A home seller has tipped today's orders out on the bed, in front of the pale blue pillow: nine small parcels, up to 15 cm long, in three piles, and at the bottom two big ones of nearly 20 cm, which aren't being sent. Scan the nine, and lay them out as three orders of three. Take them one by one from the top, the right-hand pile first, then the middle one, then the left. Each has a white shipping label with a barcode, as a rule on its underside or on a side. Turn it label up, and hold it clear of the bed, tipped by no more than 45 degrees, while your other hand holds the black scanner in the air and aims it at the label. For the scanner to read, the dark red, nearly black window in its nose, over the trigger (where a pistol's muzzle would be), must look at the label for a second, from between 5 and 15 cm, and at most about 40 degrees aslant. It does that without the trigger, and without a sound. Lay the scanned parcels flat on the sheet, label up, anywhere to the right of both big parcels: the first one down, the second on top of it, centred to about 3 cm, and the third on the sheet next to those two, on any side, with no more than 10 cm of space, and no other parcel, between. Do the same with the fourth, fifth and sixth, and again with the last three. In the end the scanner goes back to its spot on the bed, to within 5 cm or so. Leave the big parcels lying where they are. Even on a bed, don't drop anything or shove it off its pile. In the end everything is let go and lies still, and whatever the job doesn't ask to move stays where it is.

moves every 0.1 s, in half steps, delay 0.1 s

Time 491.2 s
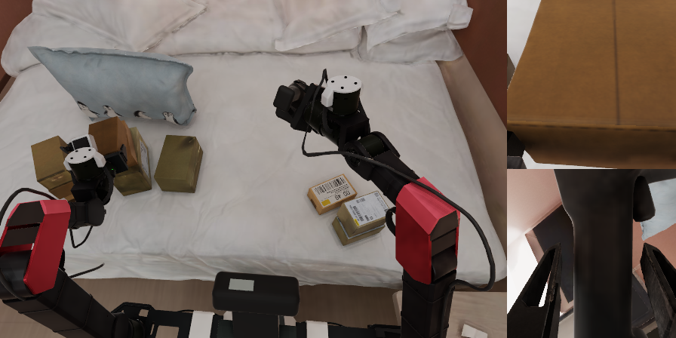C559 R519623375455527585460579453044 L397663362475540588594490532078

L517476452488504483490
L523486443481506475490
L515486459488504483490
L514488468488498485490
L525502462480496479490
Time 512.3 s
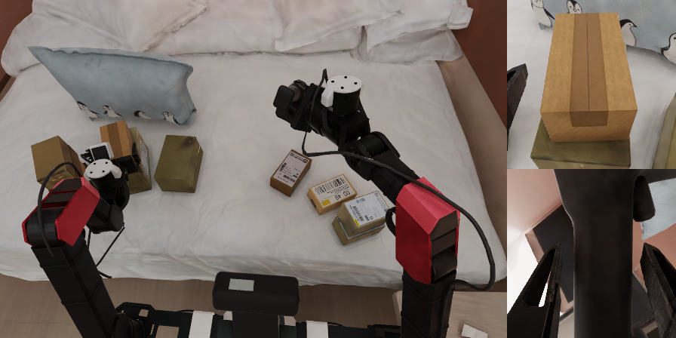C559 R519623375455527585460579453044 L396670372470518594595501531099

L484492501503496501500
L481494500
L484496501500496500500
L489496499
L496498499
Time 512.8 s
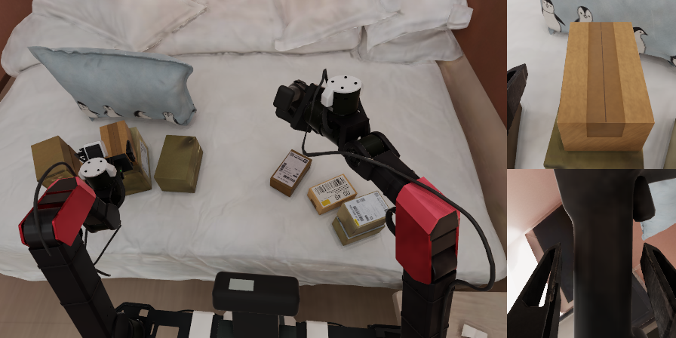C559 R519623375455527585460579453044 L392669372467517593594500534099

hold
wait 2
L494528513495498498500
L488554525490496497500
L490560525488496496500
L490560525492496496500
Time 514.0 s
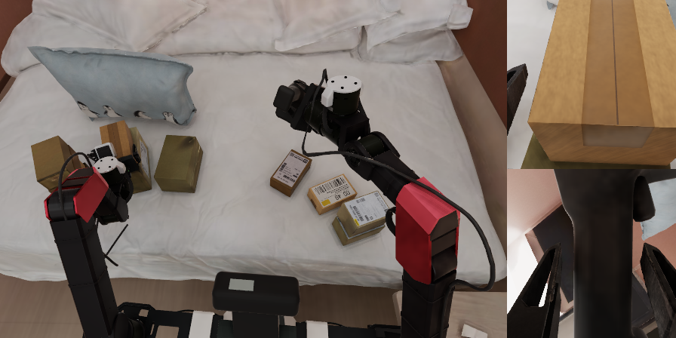C559 R519623375455527585460579453044 L389687381464523591593500537099

L499518509498500501460
L501506504500500500460
L501500502500500500460
L500500500500500500460
L500500500500500500460
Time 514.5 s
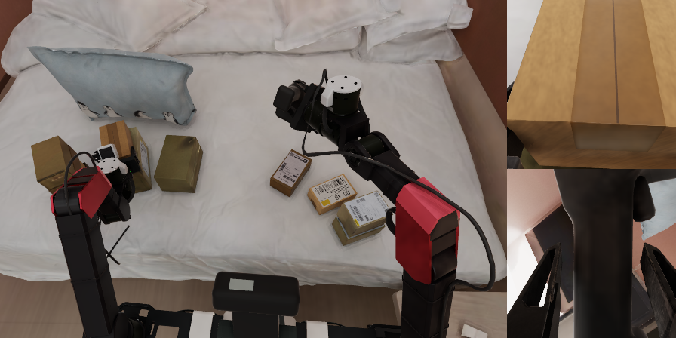C559 R519623375455527585460579453044 L388690382464523590593500537080

L500500500500500500460
L502478495
L505454490
L518430460
L528416433
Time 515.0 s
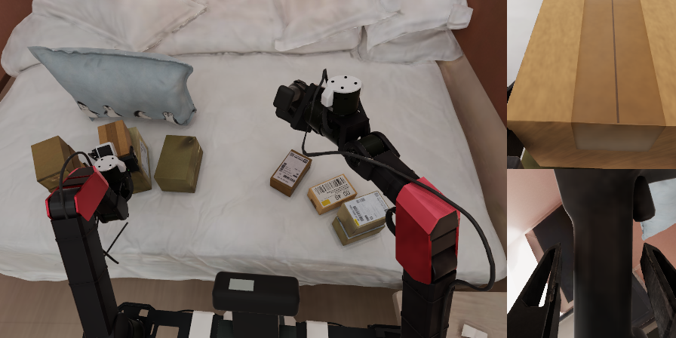C559 R519623375455527585460579453044 L388686380464525590593501538080

L523444450
L512476481
hold
hold
hold
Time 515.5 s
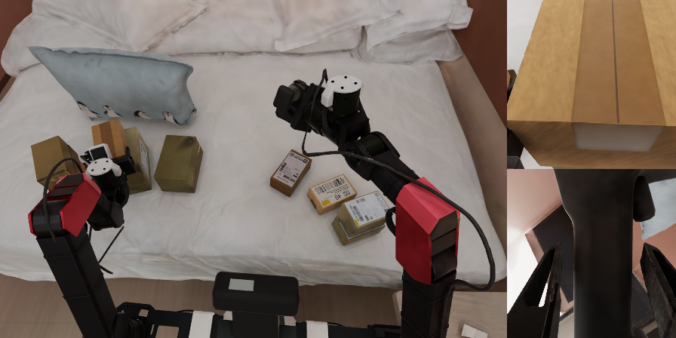C559 R519623375455527585460579453044 L391678373463524590593501538080

hold
hold
L502496499
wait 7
L512494475497500492490
L527488448494498483490
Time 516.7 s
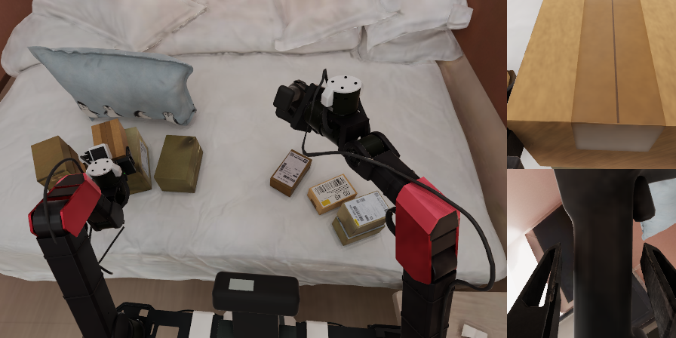C559 R519623375455527585460579453044 L391677372464524590593499538080

L537482434492498482490
L525488457494500489490
L523492456494500489490
L527494444490498484490
L536488433490498482490
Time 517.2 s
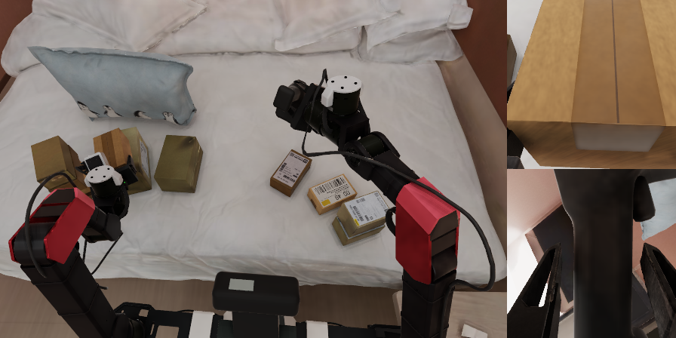C559 R519623375455527585460579453044 L398675360466533588591488540080

L524486460494500489490
L526492459492498488490
L532496446487496481490
L534490452490498484490
L532490459490496482490
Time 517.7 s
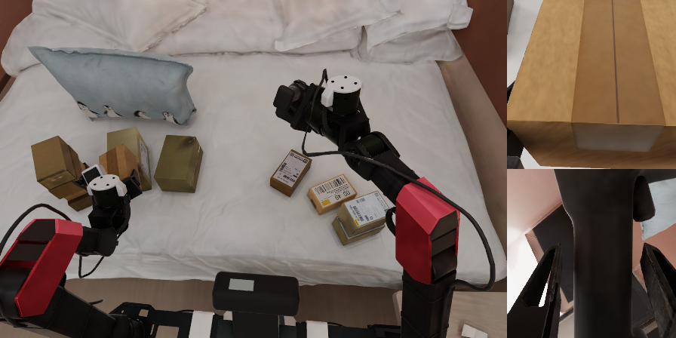C559 R519623375455527585460579453044 L405673347468545584587479544080

L537502460481492477490
L540508469477492476490
L537510485476492479490
L534522495472490480490
L532526500469490479490
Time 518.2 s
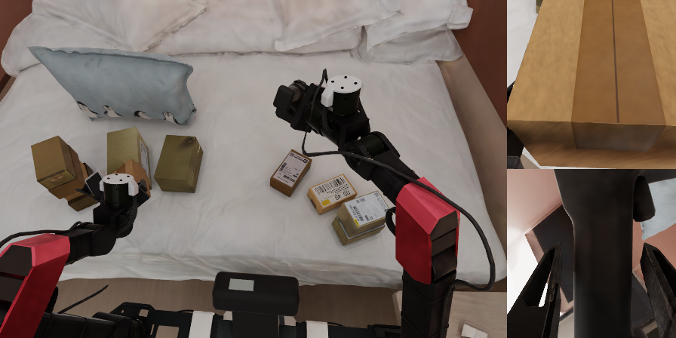C559 R519623375455527585460579453044 L414675339473564572577470556080

L531530504469490479490
L531530504469490479490
L532530502469490479490
L530530502469490479490
L530530502468490480490
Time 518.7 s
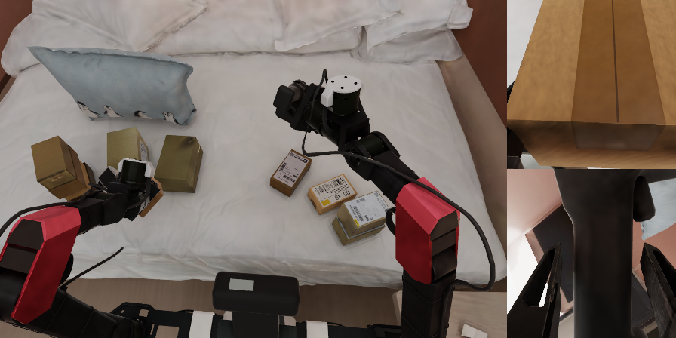C559 R519623375455527585460579453044 L421682338482585550565472571080

L530530500468488480490
L530530500469488479490
L530530500469488479490
L528530501468488480490
L527532499468488480490
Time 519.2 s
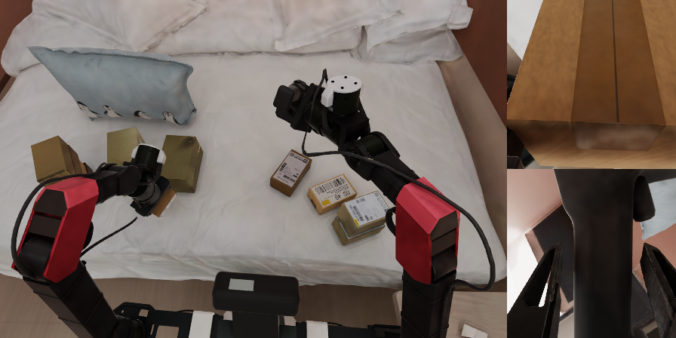C559 R519623375455527585460579453044 L430689338496597525552480583080

L525532500467488478490
L527532497467488478490
L525532500469486479490
L525532498470488481490
L518534496476490485490
